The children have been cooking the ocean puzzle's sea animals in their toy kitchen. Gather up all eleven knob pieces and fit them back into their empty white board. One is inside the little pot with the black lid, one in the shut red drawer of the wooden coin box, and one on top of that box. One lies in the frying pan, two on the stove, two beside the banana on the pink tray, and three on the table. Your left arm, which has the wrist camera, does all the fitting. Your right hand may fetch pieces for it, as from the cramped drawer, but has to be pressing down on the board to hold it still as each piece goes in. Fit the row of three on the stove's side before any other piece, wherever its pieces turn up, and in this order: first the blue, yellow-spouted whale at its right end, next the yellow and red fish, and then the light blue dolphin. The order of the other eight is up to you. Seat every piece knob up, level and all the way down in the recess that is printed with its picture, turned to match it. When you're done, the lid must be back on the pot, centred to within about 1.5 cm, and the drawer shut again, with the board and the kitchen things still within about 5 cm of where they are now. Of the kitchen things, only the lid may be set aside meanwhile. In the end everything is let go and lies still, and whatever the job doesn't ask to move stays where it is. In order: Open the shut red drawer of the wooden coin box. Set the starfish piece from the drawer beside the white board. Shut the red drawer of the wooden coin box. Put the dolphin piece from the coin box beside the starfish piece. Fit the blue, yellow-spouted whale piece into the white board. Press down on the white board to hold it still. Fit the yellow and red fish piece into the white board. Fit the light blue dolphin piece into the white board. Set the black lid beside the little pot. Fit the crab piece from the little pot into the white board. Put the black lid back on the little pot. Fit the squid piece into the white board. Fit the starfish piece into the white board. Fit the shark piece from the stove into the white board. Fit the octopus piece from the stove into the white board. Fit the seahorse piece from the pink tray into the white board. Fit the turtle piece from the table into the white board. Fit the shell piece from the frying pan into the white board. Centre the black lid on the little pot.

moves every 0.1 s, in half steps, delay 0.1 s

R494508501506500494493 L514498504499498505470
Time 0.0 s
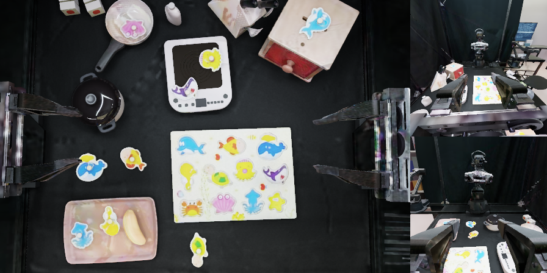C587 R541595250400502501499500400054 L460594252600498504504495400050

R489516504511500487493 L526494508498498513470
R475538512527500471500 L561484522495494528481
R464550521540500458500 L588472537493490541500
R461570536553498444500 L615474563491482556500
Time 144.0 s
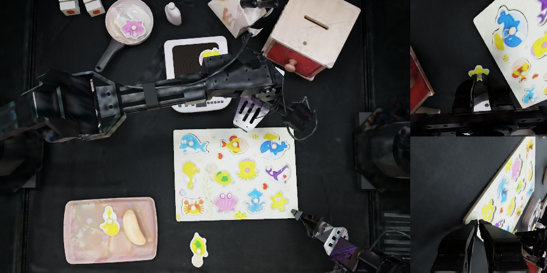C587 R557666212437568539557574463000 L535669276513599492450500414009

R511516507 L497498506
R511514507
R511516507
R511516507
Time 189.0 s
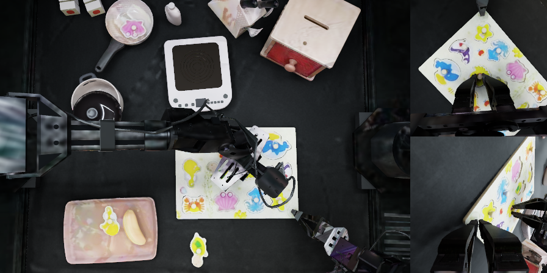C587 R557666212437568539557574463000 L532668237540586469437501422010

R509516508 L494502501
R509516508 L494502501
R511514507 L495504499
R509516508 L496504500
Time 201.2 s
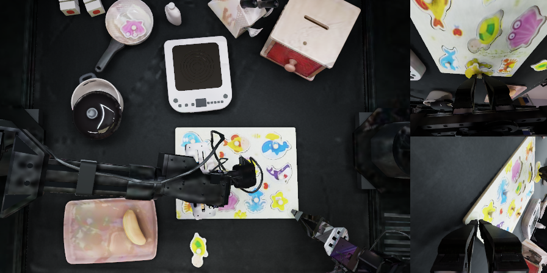C587 R557666212437568539557574463000 L495663234476597502513505401009

R509516508 L495520503
R509514508 L495520503
R509514508 L494520501
R510516510 L494520501
R509514508 L497514502
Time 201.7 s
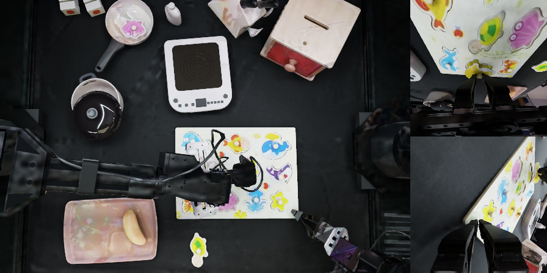C587 R557666212437568539557574463000 L495664235475597502513506401009

R510516510 L497508502
R510516510 L498504501
R509514508
R509514508
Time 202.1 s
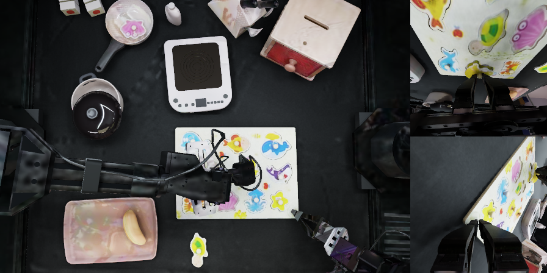C587 R557666212437568539557574463000 L495665235474597502513506401009

R510516510
R509514508
R511514507 L500504500
R509514508 L501508502499498503492
R509516508 L503510501
R509514508 L505508501
R511516507 L504504500
R510516510 L506502499
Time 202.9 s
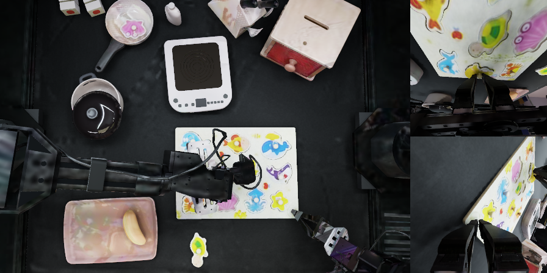C587 R557666212437568539557574463000 L495667235473596502513505401009

R509516508 L506500499
R509514508 L504500500
R511514507 L502502499498500492492
R509514508 L499504498498500485492
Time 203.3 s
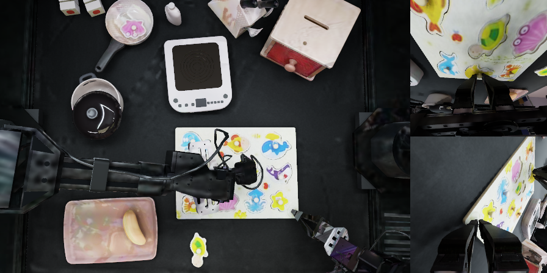C587 R557666212437568539557574463000 L496667235474596501513505401009

R510514510 L497506499497500479492
R511514507 L497508499498500476492
R509514508 L496508500498500476492
R509514508 L496508500497500474492
